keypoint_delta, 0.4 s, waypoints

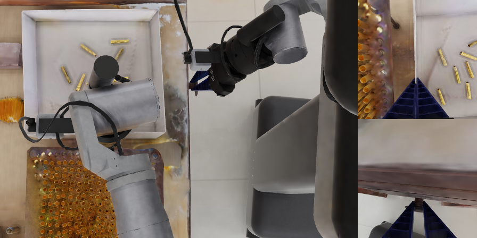R 36 1060 262, -65 73 -22, -16 16 97, 18. L -170 907 121, -31 95 0, -2 0 100, 3. Camera 956, 0 99 17, 100 0 0

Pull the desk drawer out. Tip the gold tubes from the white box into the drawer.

R521500501498502512502498487 L501490499500500496499500505
